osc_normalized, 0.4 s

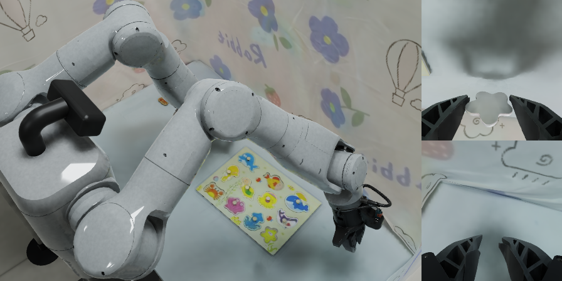R 476 -408 127, 9 -41 -91, -97 -24 1, 26. L 518 123 46, 55 12 -83, -22 98 -1, 50. Camera -77 -540 1112, 39 48 -79, 77 -63 0

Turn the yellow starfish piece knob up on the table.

[0.000, 0.000, 0.000, 0.000, 0.000, 0.000, 0.33, 0.044, 0.023, -0.046, 0.021, -0.168, -0.183, -0.09]
